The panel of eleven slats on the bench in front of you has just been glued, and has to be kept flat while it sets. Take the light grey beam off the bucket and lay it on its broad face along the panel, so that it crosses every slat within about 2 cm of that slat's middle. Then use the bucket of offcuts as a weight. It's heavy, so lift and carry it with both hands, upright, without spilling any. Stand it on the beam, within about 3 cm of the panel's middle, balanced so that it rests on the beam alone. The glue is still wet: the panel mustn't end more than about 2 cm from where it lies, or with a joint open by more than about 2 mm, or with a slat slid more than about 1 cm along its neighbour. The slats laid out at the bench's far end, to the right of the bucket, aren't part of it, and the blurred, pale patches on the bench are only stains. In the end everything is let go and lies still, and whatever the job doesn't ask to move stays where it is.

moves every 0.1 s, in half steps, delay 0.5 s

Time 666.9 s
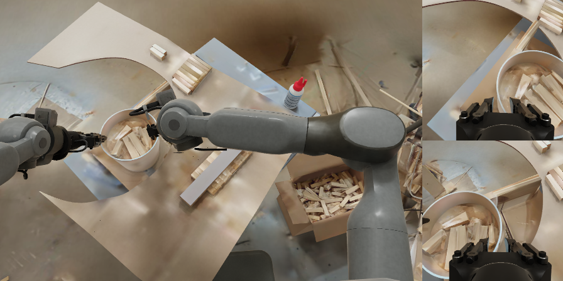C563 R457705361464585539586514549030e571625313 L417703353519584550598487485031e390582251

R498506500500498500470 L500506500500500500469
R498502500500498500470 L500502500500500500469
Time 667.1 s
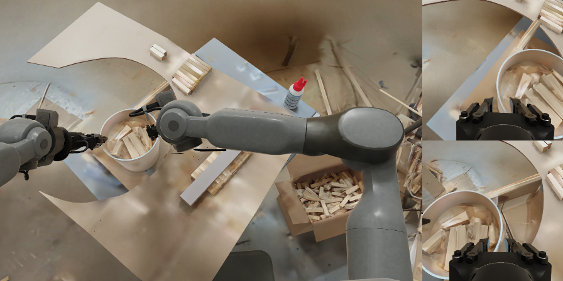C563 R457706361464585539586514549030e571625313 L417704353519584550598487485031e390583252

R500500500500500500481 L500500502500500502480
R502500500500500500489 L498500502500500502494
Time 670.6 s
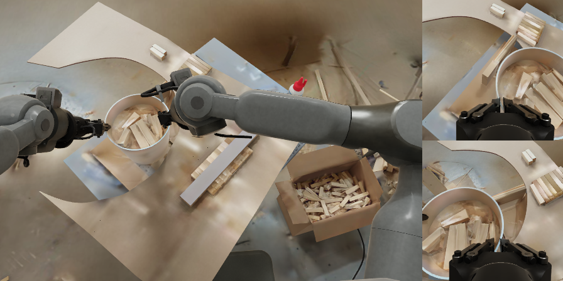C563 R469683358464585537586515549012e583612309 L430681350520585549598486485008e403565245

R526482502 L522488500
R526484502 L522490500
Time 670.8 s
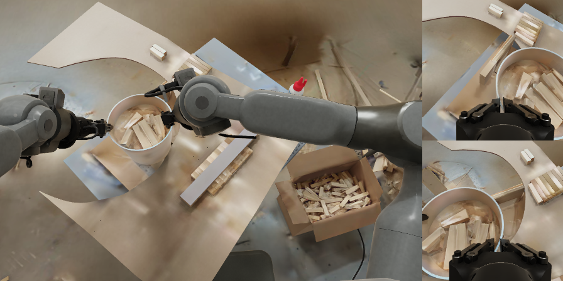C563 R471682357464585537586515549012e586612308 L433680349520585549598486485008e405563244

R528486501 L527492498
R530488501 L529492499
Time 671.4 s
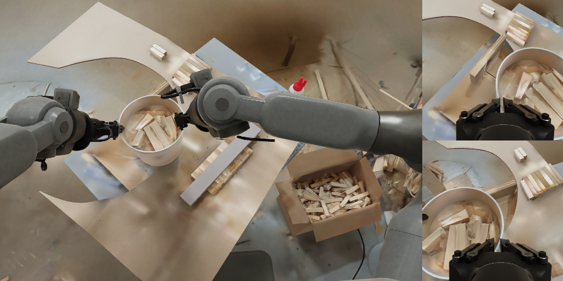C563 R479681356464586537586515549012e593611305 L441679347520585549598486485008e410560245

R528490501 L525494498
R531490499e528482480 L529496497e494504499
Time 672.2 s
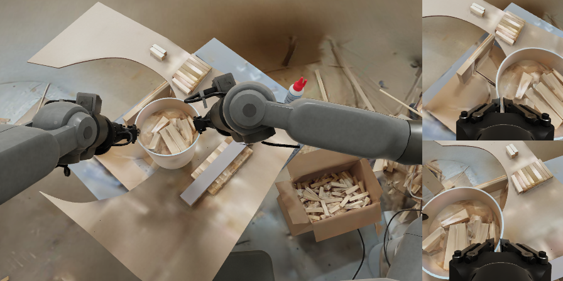C563 R490681353464585537586515549012e604611300 L452679345519585549598487485008e413559246

R530490501e526480476 L529498497
R532490501 L529496497
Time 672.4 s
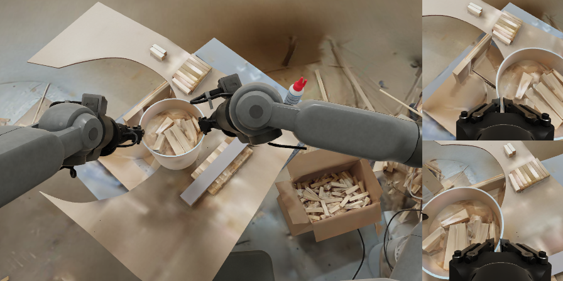C563 R493681353464585537586515549012e606610298 L455679345519585549598487485008e412559247

R528490503 L525496498
R528490501 L525498496e483514507
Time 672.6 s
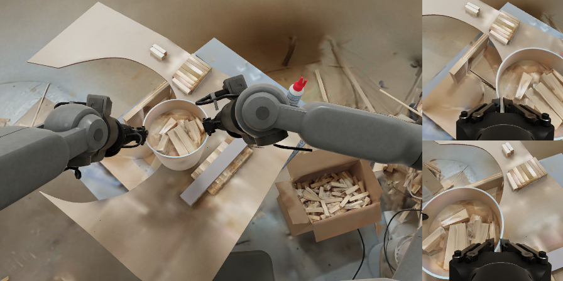C563 R496681352464585538586515549012e609610297 L457679344519585549598487485008e413559247

R530490501 L527498496e476518508
R531490499e525482474 L529498497
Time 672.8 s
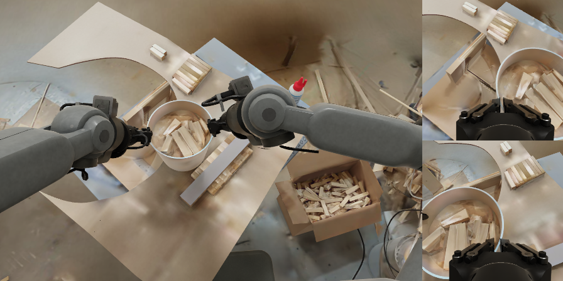C563 R499681352464585537586515549012e611609295 L460679344519585549598487485008e412560248

R530490501e523478471 L529498497
R532488501 L529496497
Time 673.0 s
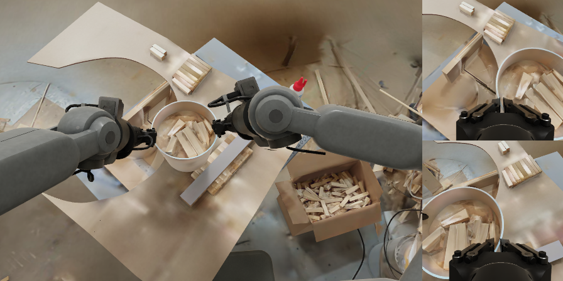C563 R502681351464585537586515549012e614609293 L463679343519585549598487485008e412560249

R528490503 L525496498e480518511
R526490500 L523498496e474526512
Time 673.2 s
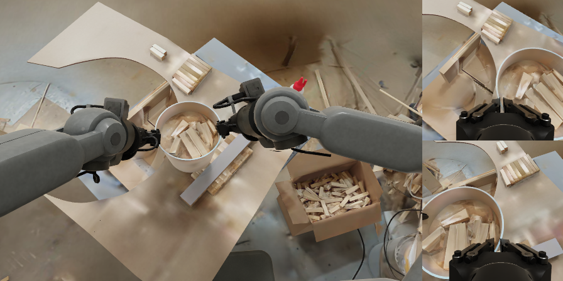C563 R504681351464585537586515549012e616609291 L465679343519585549598487485008e411561249

R528492501e521484473 L527498494
R530490501e521480471 L527498496
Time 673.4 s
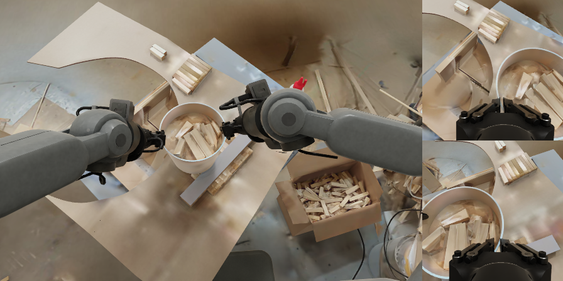C563 R507681350464585537586515549012e618608289 L468679342519585549598487485008e411562250

R530488503 L527496498e489516514
R526488502 L525498498e479524515
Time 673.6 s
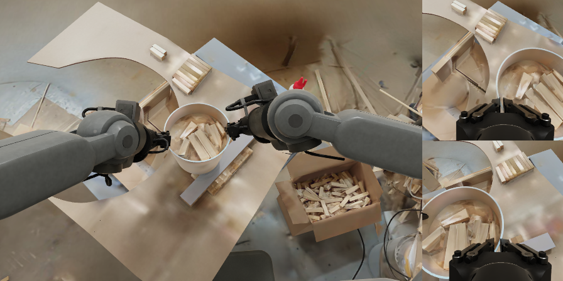C563 R510681350464585537586515549012e620607287 L471679342519585549598487485008e411562251

R524492502 L521498495
R518492501e512482478 L517498497
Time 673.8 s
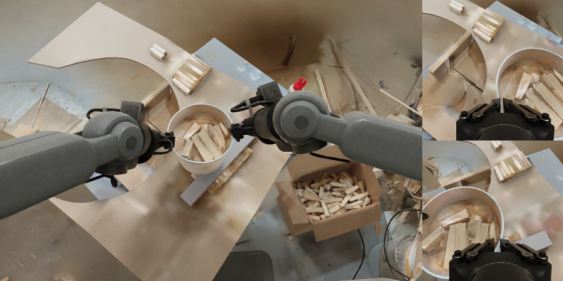C563 R512681349464585537586515549012e622607285 L474679341519585549598487485008e409564253

R518490503e508476479 L514498498e486520512
R519488505 L514496500e477528514
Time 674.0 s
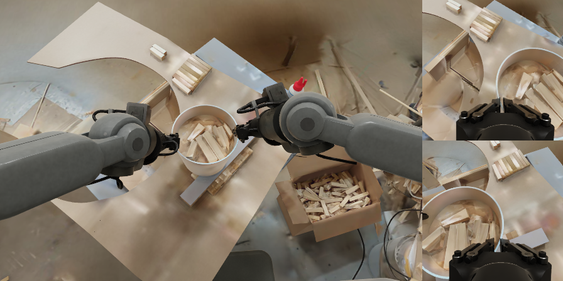C563 R515681348464585537586515549012e624606282 L476679341519585549598487485008e409565254

R517488505 L514496500
R513490504 L512498498
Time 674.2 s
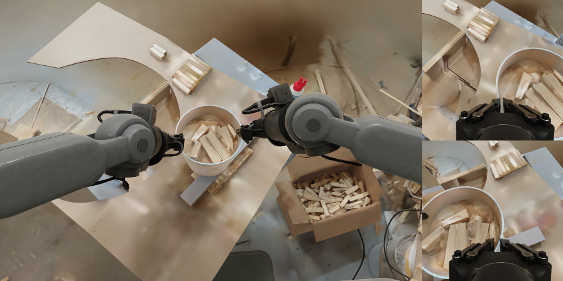C563 R518681348464585537586515549012e626606281 L479679340519585549598487484008e408567256

R513490504e505482485 L510498500e486522512
R511492504e503476482 L508498499e478530512
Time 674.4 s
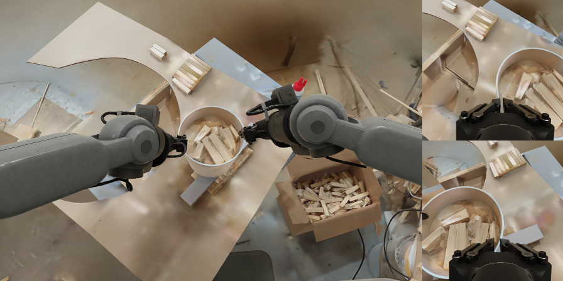C563 R519682347464585537586515549012e627605279 L480679340519585549598487484008e407568257

R511490506 L510498500
R511490506 L508498499
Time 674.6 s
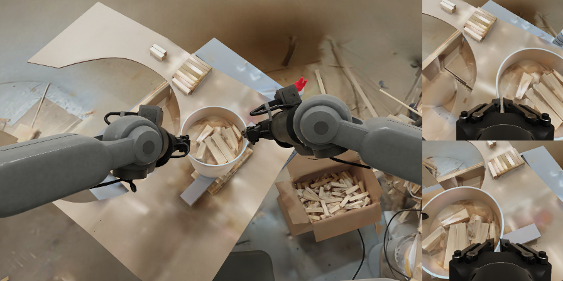C563 R521681347464585537586515549012e628604277 L482679339519585549598487484008e406570258

R511490506 L508498499e486522510
R511490506e500478486 L508498499e482528513
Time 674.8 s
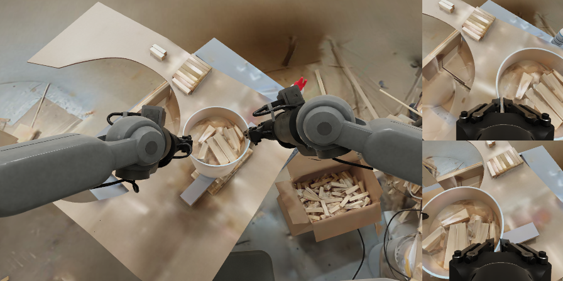C563 R522681347464585537586515549012e628604276 L483679339519585549598487484008e405571259

R511490506e499472484 L508498499
R511488506 L508496499
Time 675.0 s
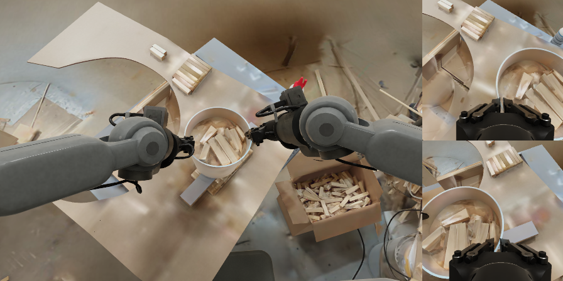C563 R523681347464585537586515549012e629602275 L484679339519585549598487484007e404574260

R509490506 L508496499e488522510
R511492506 L508498499e484528511
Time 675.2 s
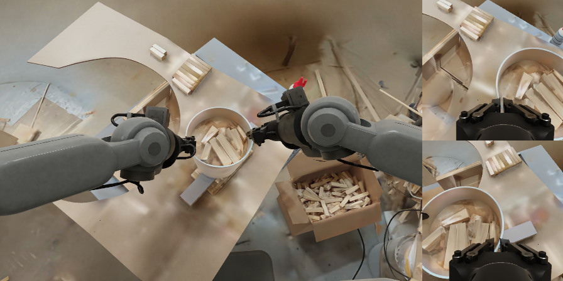C563 R524681347464585537586515549012e629601274 L485679339519585549598487484007e403575261

R511492506e500480486 L511498498
R509490506e496472485 L508496499
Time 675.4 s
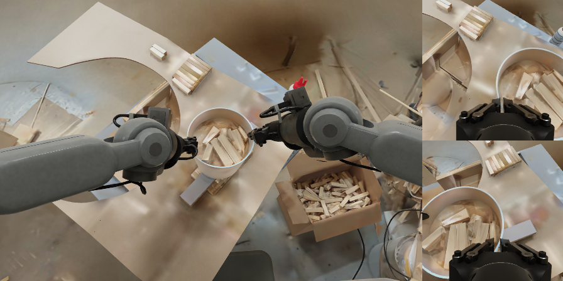C563 R525682346463585537586516549012e629600273 L486679339519585549598487484007e402577263

R507488507 L504494501e493514505
R503490509 L500496500e491514503
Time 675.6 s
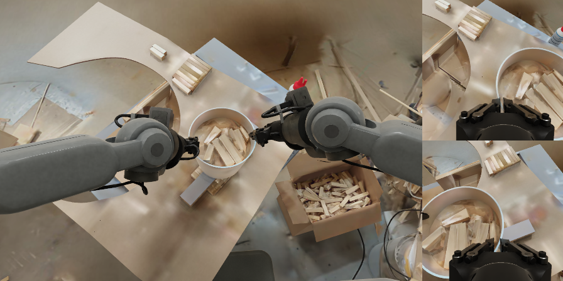C563 R526681346464585537586515549012e630599272 L487679339519585549598487484007e402578263

R501492508
R501492508
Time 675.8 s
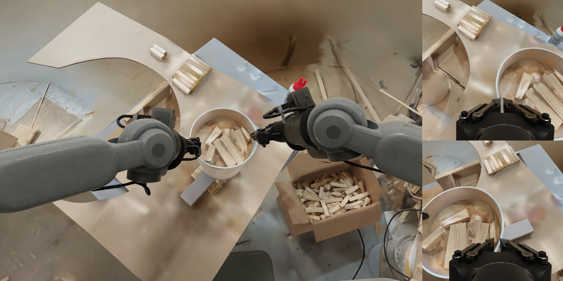C563 R527682346464585537586515549012e630598271 L488680338519585549598487485007e400581265

R501492508
R501492508
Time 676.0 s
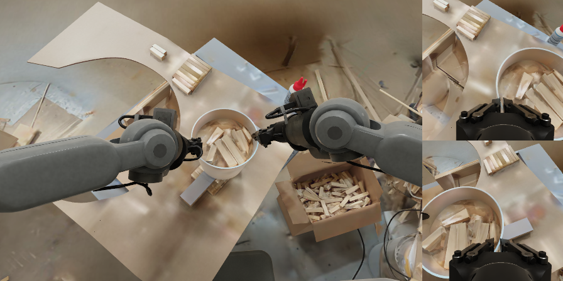C563 R527681346464585537586515549012e630596270 L489679338519585549598487484007e400581265

R501492508
R503492509
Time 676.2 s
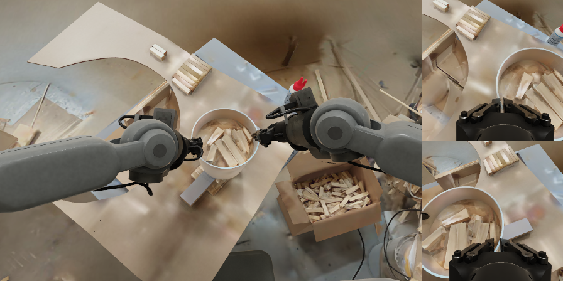C563 R527681346464585537586515549012e630596269 L489679338519585549598487485007e400583266

R503496509 L500500502
R503498509 L502504502
R505502507 L502506500
R503502507e493476495 L502506500e486532512
R503500507e489470492 L500504500e482538511
R505498507 L502504500
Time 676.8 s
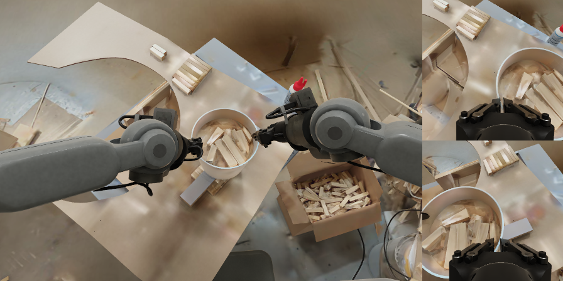C563 R527681346464585537586515549012e630596269 L489679338519585549598487485007e400583266

R503498509 L500502502
R501498508 L498504502
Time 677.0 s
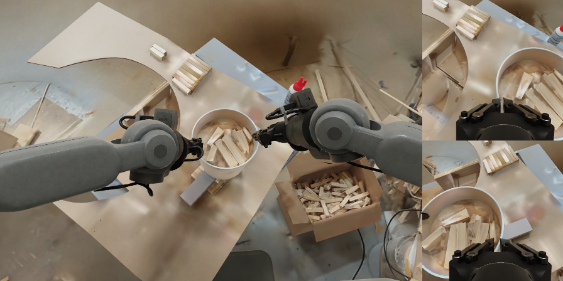C563 R528682346464585537586515549012e630596269 L489680338519585549598487485007e399583266

R501500508e487472496 L498504502e487528506
R501500508e485466495 L498504500e485534508
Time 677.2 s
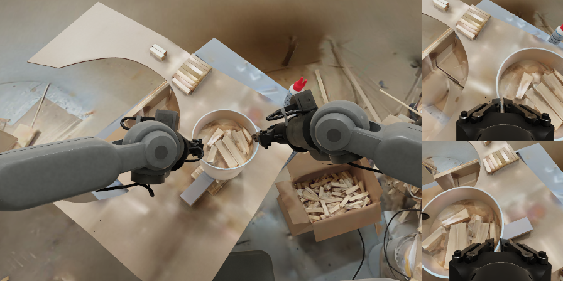C563 R528683346463585537586516549012e629594269 L489681338519585549598487485007e399586267

R503498507 L500504500
R500500500500500500490 L500500500
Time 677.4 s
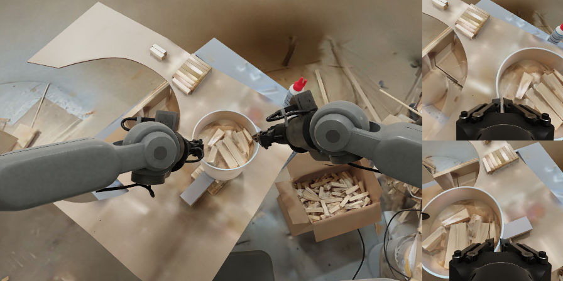C563 R528684346464585537586515549012e629593269 L489682338519585549598487484007e398588268

R500500500
hold
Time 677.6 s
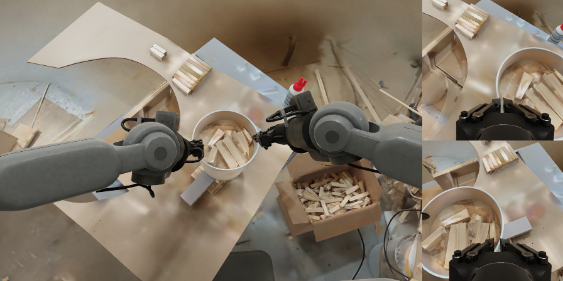C563 R528684346463585538586516549012e628592269 L489682338519585549598487484007e397589268

hold
R500500500500500500519 L500500500500500500524
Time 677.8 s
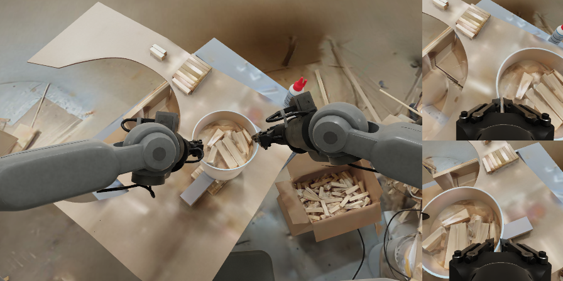C563 R528684346463585538586516549012e627589268 L489682338519585550598487485007e396592269

R500500500500500500519 L500500500500500500524
R500500500500500500516 L500502498500500500520
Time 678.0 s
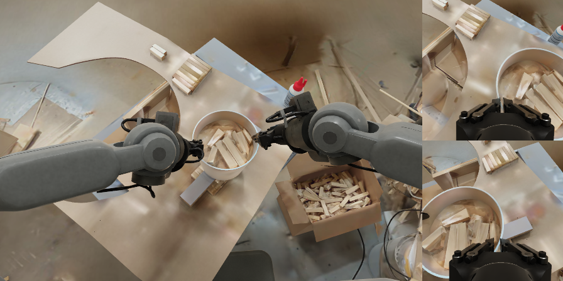C563 R528685346463585538586515549012e627589268 L489682339519585550598487484007e396592269

R500498500500500500505 L503502494498500500506
L503502492
L503502492
L505502493
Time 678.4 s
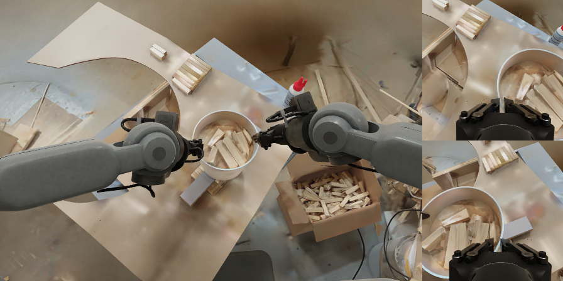C563 R528685346463585538586516549019e627589268 L489682339519584550598487485017e396592269

R502482500 L501484492500502500500
R504464503502500500500 L499466492
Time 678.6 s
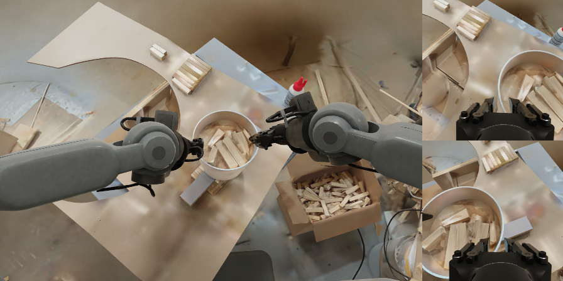C563 R528685346463585538586516549029e627589268 L489682340519584550598487485030e396592269

R518428515510502504515 L484432497509502497515
R531404521513502506515e524486439 L471410501512500498515e459500444
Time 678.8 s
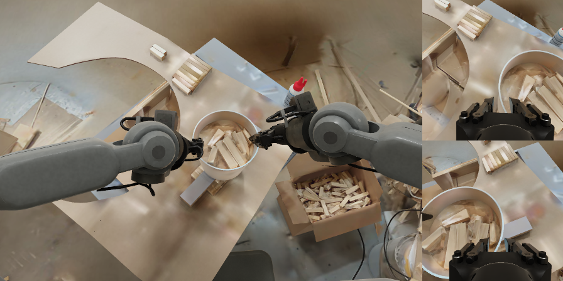C563 R528684346463585538586515549030e627589268 L488682340519584550598487486030e396592269

R538404527513504508528e527488436 L462412500512498498528e455508442
R546418530513504506521 L464426496513500496520
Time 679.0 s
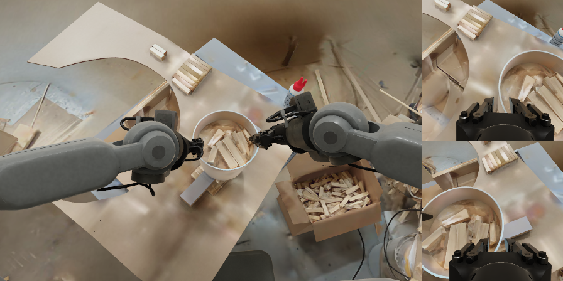C563 R528684346463585537586516549030e627589268 L488682339519585550598487486030e395592269

R529454519509502506513 L479462494506502499513
R509482508e504498487 L499490494
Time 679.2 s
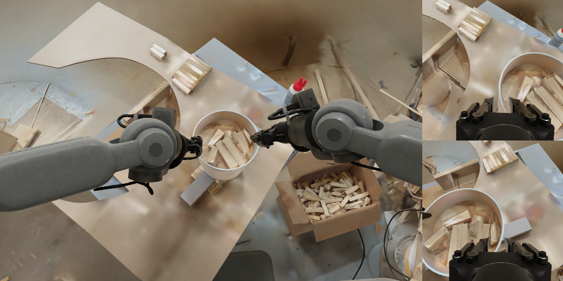C563 R529680346463585538586515549032e628588266 L487677339519584551598487485032e394591266

Re495488495 L505502493
L505502493
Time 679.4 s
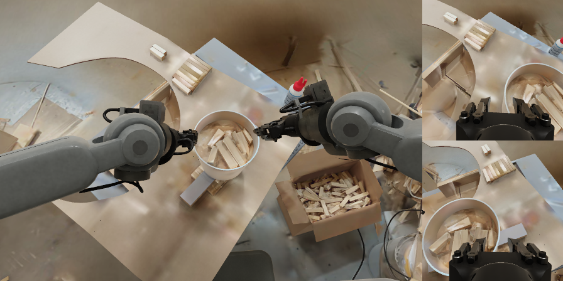C563 R532671347461583541586515549046e630588260 L483668340519582555598487486046e390591261

L505502495
L505502495
